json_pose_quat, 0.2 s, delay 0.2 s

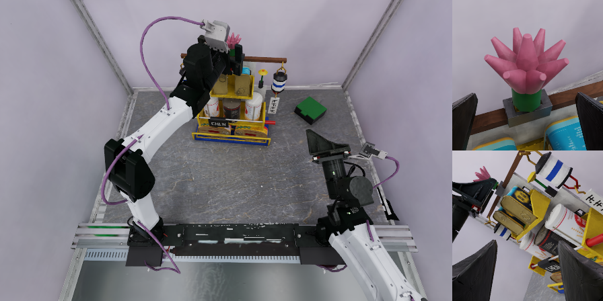R 255 -227 300, 95 12 30, 32 -45 -83, 50. L 515 23 401, 91 -41 6, -41 -91 1, 83. Camera -108 16 857, 49 3 -87, 1 -100 -3
{"right": {"position": [0.255, -0.227, 0.300], "rotation": [0.450, -0.529, 0.265, -0.669], "gripper": 0.050}, "left": {"position": [0.515, 0.023, 0.401], "rotation": [0.156, 0.670, -0.143, 0.711], "gripper": 0.083}}

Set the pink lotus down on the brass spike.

{"right": {"gripper": 0.051}, "left": {"position": [0.450, 0.065, 0.421], "rotation": [0.240, 0.643, -0.018, 0.727], "gripper": 0.084}}
